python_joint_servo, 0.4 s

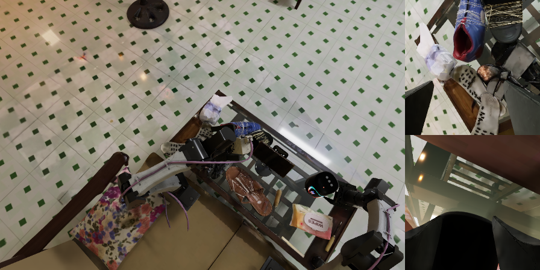R joints -3 132 101 -55 -22 65, 442 -236 113, 8 38 -92, -91 -36 -23, 62. L joints -21 56 60 -48 -9 31, 260 254 319, 72 -12 -68, -56 -69 -47, 86. Camera -28 130 1164, 27 23 -93, 65 -76 0
right.servo_j([-0.051, 2.310, 1.768, -0.962, -0.393, 1.126])
right.gripper.move(0.062)
left.servo_j([-0.375, 0.971, 1.043, -0.835, -0.152, 0.547])
left.gripper.move(0.086)

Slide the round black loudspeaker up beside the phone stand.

right.servo_j([0.089, 2.219, 1.676, -0.925, -0.377, 1.213])
left.servo_j([-0.181, 0.978, 1.164, -0.933, 0.002, 0.442])
left.gripper.move(0.087)
